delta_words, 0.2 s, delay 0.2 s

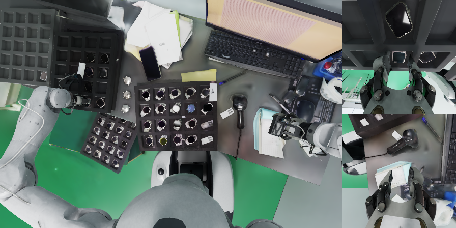R 281 845 -40, -55 82 17, 30 0 95, 42. L -582 930 60, -3 100 1, 99 3 -10, 42. Camera 991, -15 99 -1, 99 15 0

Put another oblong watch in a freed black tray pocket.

R right 0 tipaway 0 open 1 L left 1 down 7 near 1 tipleft 4 open 1
